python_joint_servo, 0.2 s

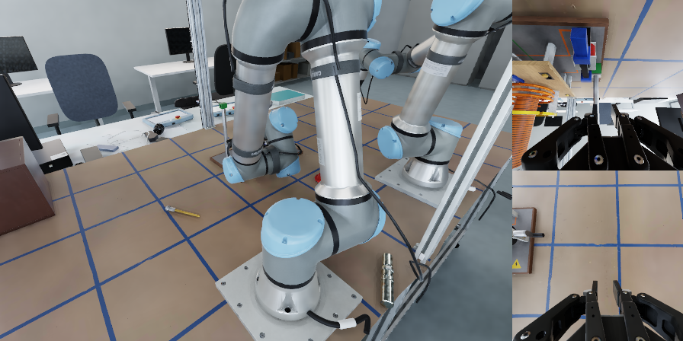R joints 60 -103 133 -135 -82 -30, 440 -426 157, 26 1 -97, 3 -100 0, 29. L joints -105 -108 -143 38 105 170, 497 177 151, 84 5 -54, -5 100 0, 28. Camera -235 641 579, 66 -52 -54, -63 -78 -1
right.servo_j([1.051, -1.789, 2.319, -2.352, -1.424, -0.523])
right.gripper.move(0.029)
left.servo_j([-1.826, -1.888, -2.503, 0.665, 1.830, 2.969])
left.gripper.move(0.028)

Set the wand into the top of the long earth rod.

right.gripper.move(0.028)
left.servo_j([-1.787, -1.621, -2.614, 0.323, 1.854, 2.905])
